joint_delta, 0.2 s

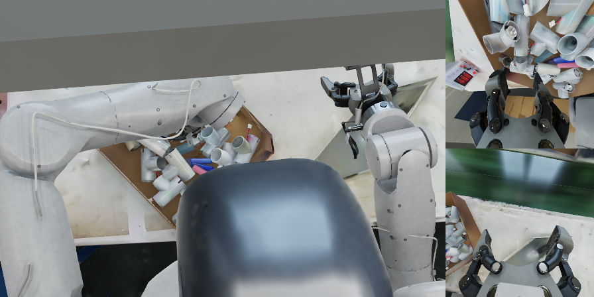R joints -90 -78 93 -125 -78 -4 63, 453 -251 205, 79 10 -60, 15 -99 3, 121. L joints -7 -79 29 -83 0 34 -76, 396 123 118, 5 37 -93, -64 -70 -32, 49. Camera 126 32 1257, 18 -1 -98, -8 -100 0

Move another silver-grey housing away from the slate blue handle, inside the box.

L529501511525505488521501
